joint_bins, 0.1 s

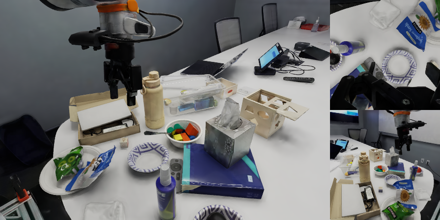R joints 2 -18 14 -141 0 110 15, 362 89 296, -22 -13 -97, 2 99 -14, 85. Camera 128 -324 552, 58 61 -53, 71 -71 -4

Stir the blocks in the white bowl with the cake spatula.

131 134 125 132 126 134 96 204
